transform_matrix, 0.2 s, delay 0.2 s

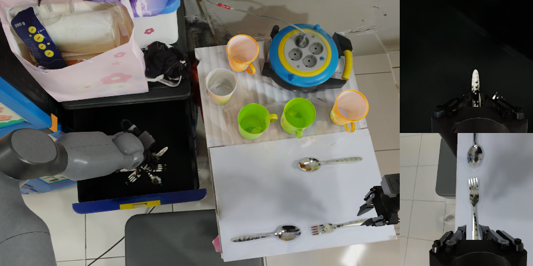R 191 -438 343, -25 19 -95, 97 10 -24, 26. L 447 100 41, 17 -21 -96, -78 -63 0, 15. Camera 160 -29 1373, 26 -2 -97, -6 -100 0
right matrix: -0.052 0.966 -0.252 0.191 0.977 0.102 0.189 -0.438 0.208 -0.236 -0.949 0.343; gripper: 0.026
left matrix: 0.607 -0.776 0.173 0.447 -0.746 -0.631 -0.214 0.100 0.275 0.001 -0.962 0.041; gripper: 0.015

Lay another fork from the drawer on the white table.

right matrix: -0.052 0.966 -0.251 0.191 0.977 0.102 0.188 -0.438 0.208 -0.236 -0.949 0.343
left matrix: 0.603 -0.778 0.175 0.448 -0.747 -0.628 -0.217 0.100 0.279 0.000 -0.960 0.041; gripper: 0.000
